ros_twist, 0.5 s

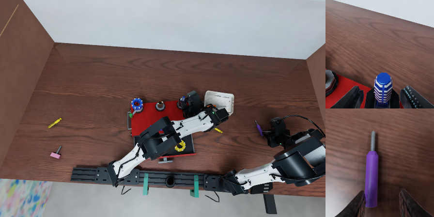R 261 -481 36, 56 17 -81, 36 -93 5, 33. L 364 -41 134, 80 49 -36, 53 -85 3, 32. Camera -15 52 931, 38 1 -92, 7 -100 1

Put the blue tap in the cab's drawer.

right_twist: {linear: {x: 0.001, y: -0.003, z: -0.015}, angular: {x: -0.01, y: -0.01, z: 0.01}}
right_gripper: {position: 0.032}
left_twist: {linear: {x: 0.015, y: 0.003, z: -0.004}, angular: {x: -0.02, y: -0.01, z: -0.02}}
left_gripper: {position: 0.032}
